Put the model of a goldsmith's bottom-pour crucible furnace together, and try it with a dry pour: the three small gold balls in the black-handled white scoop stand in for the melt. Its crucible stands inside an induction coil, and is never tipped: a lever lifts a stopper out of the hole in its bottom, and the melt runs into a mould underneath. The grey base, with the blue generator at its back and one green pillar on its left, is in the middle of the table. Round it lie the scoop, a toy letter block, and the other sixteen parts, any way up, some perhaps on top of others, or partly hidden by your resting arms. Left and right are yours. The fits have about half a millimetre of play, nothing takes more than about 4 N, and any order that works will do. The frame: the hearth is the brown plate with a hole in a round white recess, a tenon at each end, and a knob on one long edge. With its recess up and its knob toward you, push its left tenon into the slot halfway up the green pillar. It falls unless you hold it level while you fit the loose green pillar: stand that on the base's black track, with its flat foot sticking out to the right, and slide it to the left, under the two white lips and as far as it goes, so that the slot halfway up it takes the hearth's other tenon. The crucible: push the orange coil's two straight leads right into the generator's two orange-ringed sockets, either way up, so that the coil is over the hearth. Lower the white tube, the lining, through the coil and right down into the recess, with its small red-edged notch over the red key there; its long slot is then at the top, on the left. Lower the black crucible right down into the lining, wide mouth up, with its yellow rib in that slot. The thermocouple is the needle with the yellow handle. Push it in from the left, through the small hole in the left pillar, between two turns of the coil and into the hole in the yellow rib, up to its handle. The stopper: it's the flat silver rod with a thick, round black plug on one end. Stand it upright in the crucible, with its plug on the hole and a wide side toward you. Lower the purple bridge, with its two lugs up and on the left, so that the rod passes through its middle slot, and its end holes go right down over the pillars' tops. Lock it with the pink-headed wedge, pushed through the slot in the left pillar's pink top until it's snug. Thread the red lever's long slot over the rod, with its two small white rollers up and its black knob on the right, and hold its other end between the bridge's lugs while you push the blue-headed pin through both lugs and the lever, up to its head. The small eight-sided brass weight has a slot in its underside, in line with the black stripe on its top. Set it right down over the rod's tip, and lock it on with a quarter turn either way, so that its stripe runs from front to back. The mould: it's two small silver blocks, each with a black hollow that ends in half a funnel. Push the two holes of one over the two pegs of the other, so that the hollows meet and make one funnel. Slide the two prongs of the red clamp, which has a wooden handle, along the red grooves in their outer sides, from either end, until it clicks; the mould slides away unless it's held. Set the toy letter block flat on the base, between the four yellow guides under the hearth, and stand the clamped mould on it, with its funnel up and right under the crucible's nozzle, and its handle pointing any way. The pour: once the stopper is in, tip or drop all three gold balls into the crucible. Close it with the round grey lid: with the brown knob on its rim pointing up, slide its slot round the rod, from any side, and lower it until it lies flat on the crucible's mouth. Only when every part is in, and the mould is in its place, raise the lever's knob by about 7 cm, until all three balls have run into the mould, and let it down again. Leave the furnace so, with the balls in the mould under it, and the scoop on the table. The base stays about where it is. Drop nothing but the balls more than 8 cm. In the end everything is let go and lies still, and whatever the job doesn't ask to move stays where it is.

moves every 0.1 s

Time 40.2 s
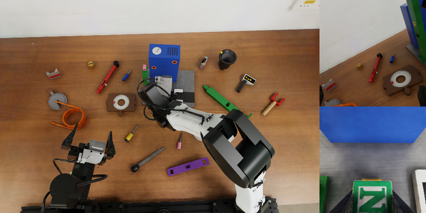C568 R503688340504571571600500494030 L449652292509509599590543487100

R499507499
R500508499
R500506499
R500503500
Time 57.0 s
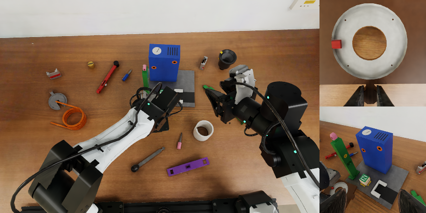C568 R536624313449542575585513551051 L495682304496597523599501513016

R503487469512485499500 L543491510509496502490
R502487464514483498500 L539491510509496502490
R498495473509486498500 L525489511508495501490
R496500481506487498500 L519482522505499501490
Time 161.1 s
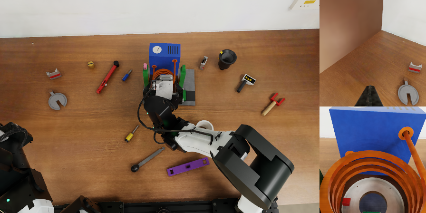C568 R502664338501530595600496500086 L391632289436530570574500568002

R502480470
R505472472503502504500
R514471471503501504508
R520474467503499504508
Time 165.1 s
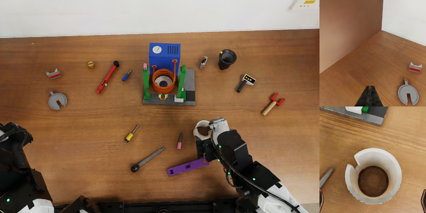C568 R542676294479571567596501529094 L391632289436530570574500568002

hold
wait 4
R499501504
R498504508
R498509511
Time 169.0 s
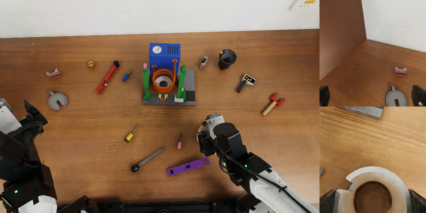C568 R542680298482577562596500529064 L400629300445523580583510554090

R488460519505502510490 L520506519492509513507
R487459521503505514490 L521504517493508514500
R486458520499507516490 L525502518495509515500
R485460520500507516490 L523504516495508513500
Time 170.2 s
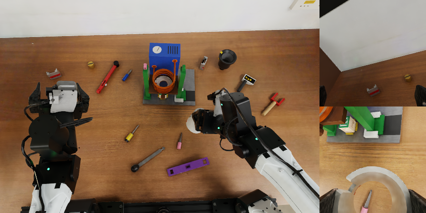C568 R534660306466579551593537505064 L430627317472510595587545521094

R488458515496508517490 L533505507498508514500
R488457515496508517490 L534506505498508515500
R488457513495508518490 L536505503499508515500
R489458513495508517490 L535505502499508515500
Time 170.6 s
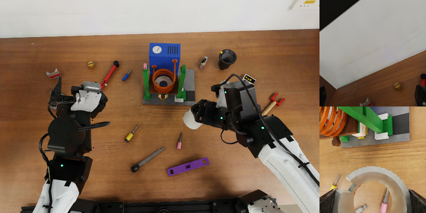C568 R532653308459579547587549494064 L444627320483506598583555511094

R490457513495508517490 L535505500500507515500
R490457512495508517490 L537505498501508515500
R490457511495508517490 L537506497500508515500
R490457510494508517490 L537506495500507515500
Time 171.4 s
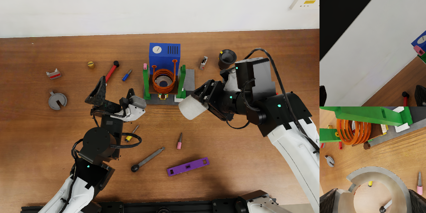C568 R529638311447576538570564468064 L472626316507496600568573498094

R493457507494508516490 L536506486503507514500
R493458506494508516490 L536507483503507514500
R493458505493507516490 L535507481504507514500
R494459505493507515490 L534506480504507514500
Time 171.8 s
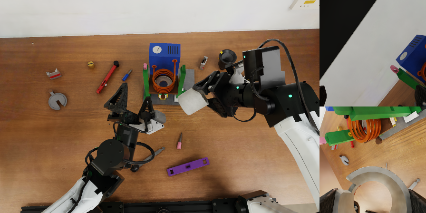C568 R528631312442573535559568455064 L486626310520491598560580495094

R494463505495506513490 L533507478504506514500
R495467504497505511490 L532506476505506513500
R496471503498504510490 L530506476505506513500
R497475503500502508490 L528507476505505513500
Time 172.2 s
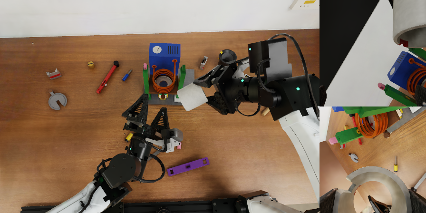C568 R527626312438571533550569448064 L498625302531488594551586494094

R497478503502501506490 L524507477505505511500
R497480503503500504490 L520507480504504510500
R498480503503501503490 L515507484503502509500
R498480503503501503490 L509506490502501507500
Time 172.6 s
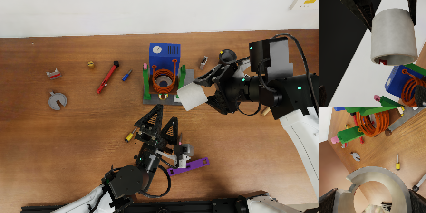C568 R527625312437570533549569447064 L506626296539485591544589495094

R498481503503500503490 L508505496502500506500
R498485503503500503490 L509504500502500505500
R499491501 L511504500501501505500
R500496501 L511500500502502504500
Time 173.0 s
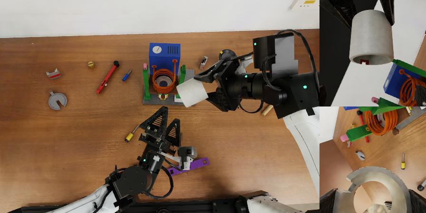C568 R526622313435568534547571448064 L508628295540487591540592496094

R500497501 L508495500502501502500
L508493503
L507491505
L507490508
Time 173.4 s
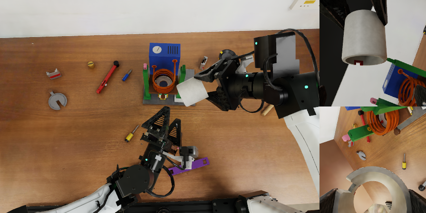C568 R526621313435567535547572448064 L509629296540488591538592496094

L507489507
L506489505
L505489503
L505490502
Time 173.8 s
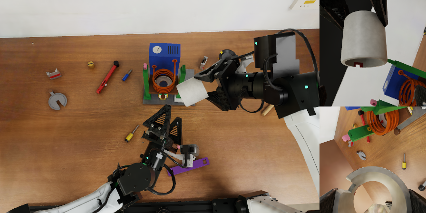C568 R526621313435567535547572448064 L509629297540488591538593496094

L504490502
L504490503
L503492502
L502496501
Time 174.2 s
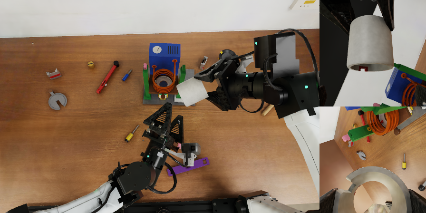C568 R526621313435567535547572448064 L510626297541486590539592497094

hold
hold
hold
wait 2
R504503495502498500490 L500493503500503501500
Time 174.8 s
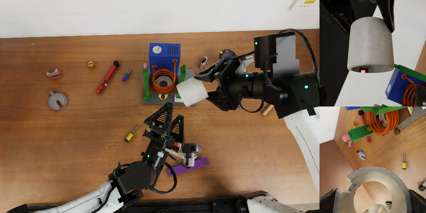C568 R526621313435567535547572448064 L511627298541487590538593496094

R508506491503496500490 L500485507500506501500
R515513479507491500490 L499476508499511502500
R518520467510486501490 L499467506498516501500
R513515470510487501490 L502470500499515499500
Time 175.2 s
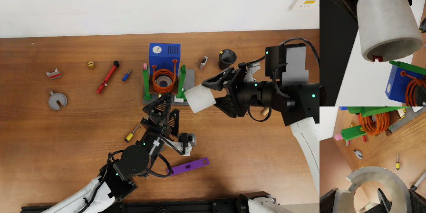C568 R532625309433565535548574453064 L509624303548496588528595489094

R509513468513485502490 L509487498496515500500
R509517464515483503490 L513508500491514505500
R507517469512486503490 L510512501491511504500
R502517474515485501490 L509514501489510504500
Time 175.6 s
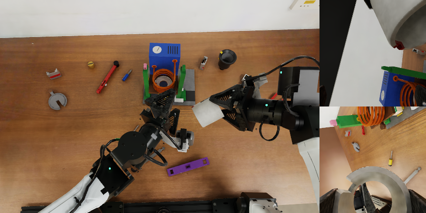C568 R537629301428560535551580468064 L511626304557508582518596478094

R499521476516484500490 L509523502486510506500
R496526482517484497490 L507531502483511507500
R492527489518484495490 L506531501481511506500
R491523493514486495490 L504529497480511505500
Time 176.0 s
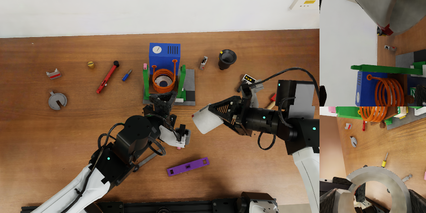C568 R537635299425556536556582488064 L511639306561533572503590457094

R492520491509489495490 L504526495480511503500
R492514491505492497490 L502524492479510502500
R493511491503494498490 L500524490478509501500
R495510491501496499490 L498520487477508499500
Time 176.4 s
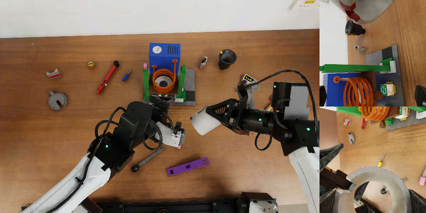C568 R536636299425556535558581496064 L509649304562554556492576436094

R495510491501496499490 L498518486477507498500
R495510491500497499490 L497514484476507497500
R496510491500497499490 L497512482476506496500
R497507492 L497508481476505495500
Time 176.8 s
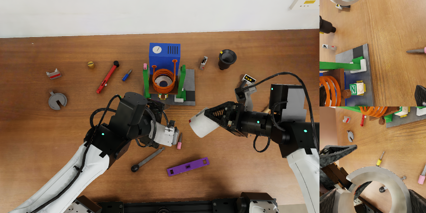C568 R535638297424556534559581497064 L505656300563568536487556418094

R498503496 L497506480476504494500
R499502498 L497502480475503493500
L497500480475502492500
L498496480476501491500
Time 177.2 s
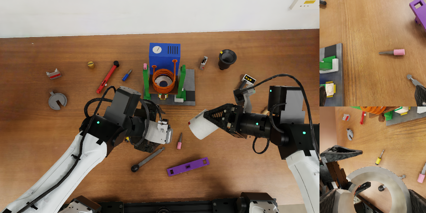C568 R535639297424556533559581498064 L501659294565574516487531406094

L498493480476501490500
L499489481475500490500
L499487482476499489500
L500484483477497488500
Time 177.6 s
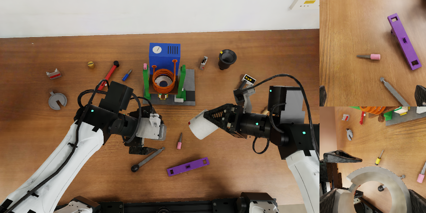C568 R535639297424556533559580498064 L498657288570572497490505401094

L500482484476496487500
L501478486476496487500
L501477488476495487500
L503474492478494486500
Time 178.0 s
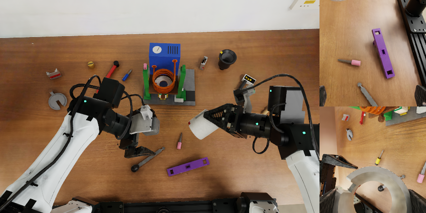C568 R535639297424556533559580498064 L496652284576562484495480402094

L504472496478493486500
L515470507478494488500
L524470517478496490500
L524476517481497493500
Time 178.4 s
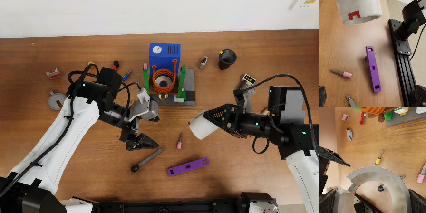C568 R535639297424556533559580498064 L499644288583551477499461408094

L528481515481498495500
L531484514482498496500
L532485514482498497500
L525489509484498498500
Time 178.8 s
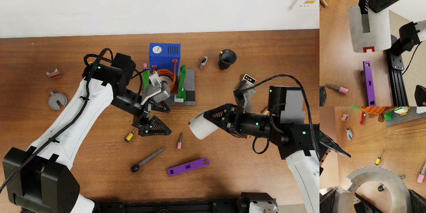C568 R535639297424556533559580498064 L508640294585545472499448414094

L522493504486499498500
L521497500489499499500
L521499497490500499500
L519499497491500499500
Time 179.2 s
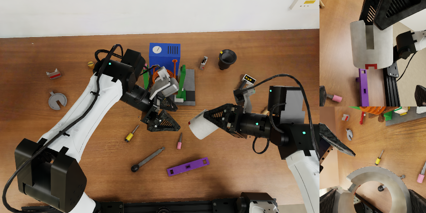C568 R535639297424556533559580498064 L513639296585543469500441419094

L516499498492500499500
L513500498493500499500
L512501496495500499500
L513501495496500498500
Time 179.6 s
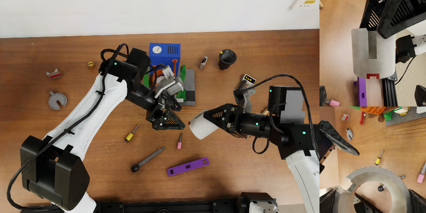C568 R535639297424556533559580498064 L516639297585542469500440420094

L513502492496500499500
L510503490494500500500
L505504488493501500500
L503504489494501500500
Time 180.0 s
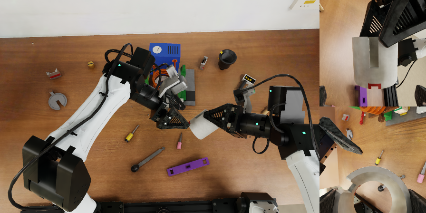C568 R535639297424556533559580498064 L519639297585542469501439420094

L502503490495501500500
L502504490495501500500
L502503490495501499500
L502502491496501499500
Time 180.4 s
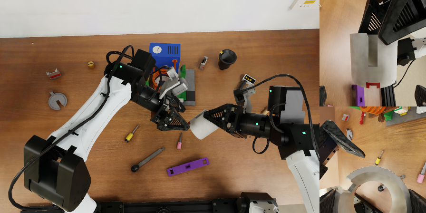C568 R535639297424556533559580498064 L519640296585541467501437423094

L501500494
L501498497
L500498499
L500497500
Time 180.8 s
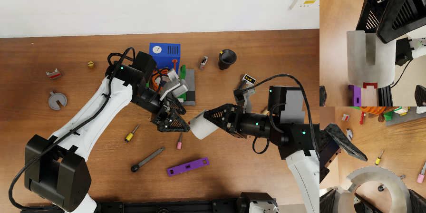C568 R535639297424556533559580498064 L519640295585540466500435424094

L500498500
hold
hold
L500498499
hold
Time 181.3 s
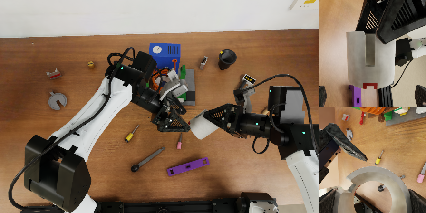C568 R535639297424556533559580498064 L519640295585539466500435424094

hold
hold
hold
hold
L504503499
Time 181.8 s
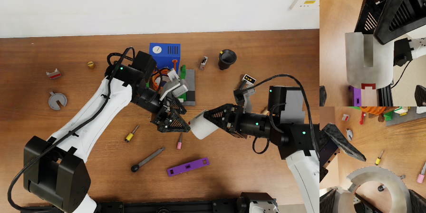C568 R535639297424556533559580498064 L520640295586539467499436423094

L509505497
L514508494
L516509492
L515509492497500502500
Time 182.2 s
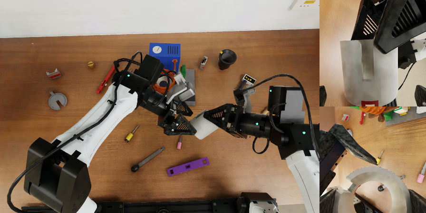C568 R535639297424556533559580498064 L525642293586538466497438421094

L511507494496499503500
L508507497497499503500
L506506498498498502500
L506506498499498502500
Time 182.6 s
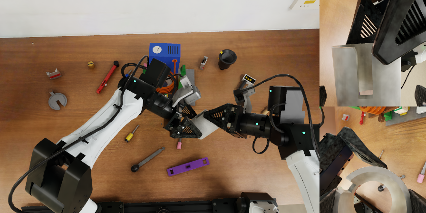C568 R535639297424556533559580498064 L528643291586538466496437422094

L506506497498498503500
L506506498498499503500
L505506499499499503500
L504507501500498503500
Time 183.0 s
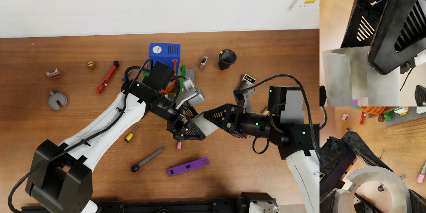C568 R535639297424556533559580498064 L531644290586537465496436423094

L502507502500498503500
L500506502499498503500
L499504502500498503500
L499504502501499503500
